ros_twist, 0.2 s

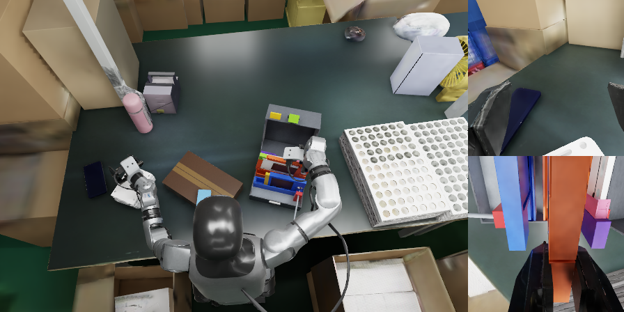R 316 -291 166, 4 1 -100, 96 -29 4, 14. L 388 411 153, 70 71 -7, 69 -70 -17, 78. Camera -131 -30 1120, 47 0 -88, -5 -100 -2

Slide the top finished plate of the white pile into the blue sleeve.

right_twist: {linear: {x: -0.001, y: -0.002, z: -0.002}, angular: {x: 0.00, y: 0.00, z: 0.00}}
right_gripper: {position: 0.000}
left_twist: {linear: {x: -0.006, y: 0.007, z: -0.040}, angular: {x: -0.37, y: 0.15, z: 0.22}}
left_gripper: {position: 0.078}
